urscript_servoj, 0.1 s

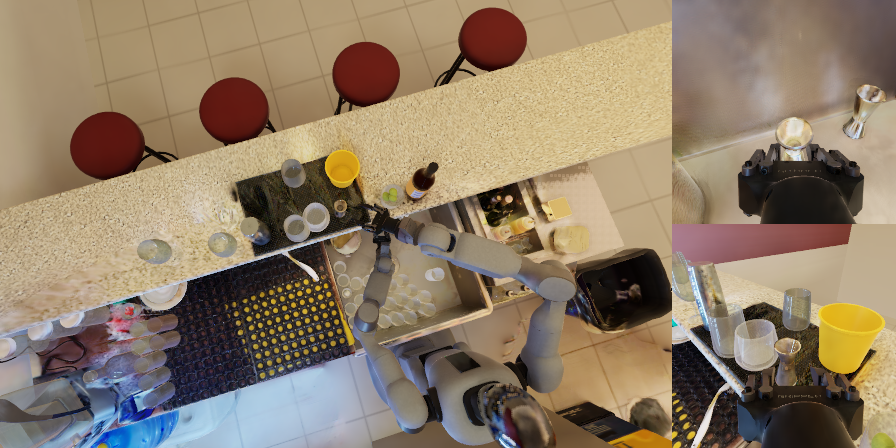R joints 57 82 -83 72 131 -26 10, 676 193 726, 62 61 -49, 70 -71 0, 51. L joints 14 -79 80 -41 -97 -4 -16, 684 15 58, 72 -26 -64, -34 -94 0, 35. Camera 449 338 1949, 17 -5 -98, -29 -96 0
servoj([0.9928, 1.4341, -1.4424, 1.2494, 2.2839, -0.4577, 0.1730]) # right
rq_move(126) # right
servoj([0.2486, -1.3781, 1.3946, -0.7177, -1.6866, -0.0783, -0.2826]) # left
rq_move(167) # left

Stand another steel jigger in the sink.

servoj([0.9902, 1.4408, -1.4433, 1.2415, 2.2833, -0.4589, 0.1713]) # right
rq_move(129) # right
servoj([0.2554, -1.3850, 1.3957, -0.7005, -1.6867, -0.0802, -0.2777]) # left
rq_move(255) # left
